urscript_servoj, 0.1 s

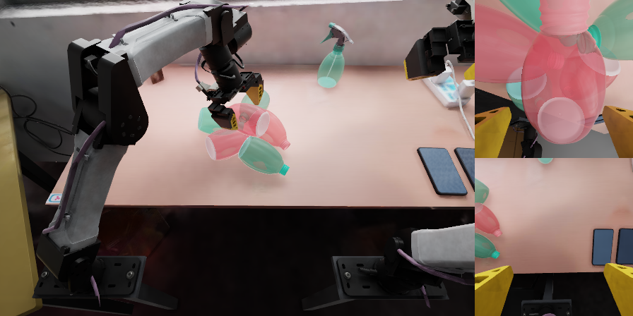R joints -13 78 97 -84 -5 -12, 272 -358 297, 43 -1 -90, 0 -100 1, 94. L joints -35 137 134 -81 23 -89, 362 -18 123, -14 -38 -91, 81 -57 11, 94. Camera -87 -6 545, 59 1 -81, 0 -100 -1
servoj([-0.2271, 1.3568, 1.6948, -1.4695, -0.0887, -0.2050]) # right
rq_move(0) # right
servoj([-0.6041, 2.3865, 2.3438, -1.4213, 0.4075, -1.5614]) # left
rq_move(0) # left

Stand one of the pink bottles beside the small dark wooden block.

servoj([-0.6091, 2.3649, 2.2666, -1.3266, 0.3923, -1.5742]) # left
